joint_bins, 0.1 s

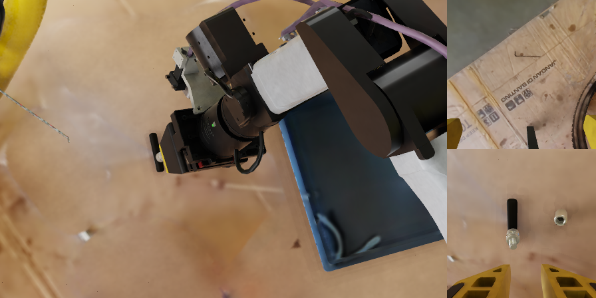R joints 30 172 89 -5 -17 15, 303 -225 42, -12 28 -95, 25 -92 -30, 23. L joints 13 78 99 -84 6 10, 275 503 658, 45 -1 -89, 1 -100 2, 94. Camera -9 2 1289, 25 -21 -95, -2 -98 21

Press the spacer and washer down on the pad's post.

128 129 128 131 127 129 64 128 128 128 128 128 128 255
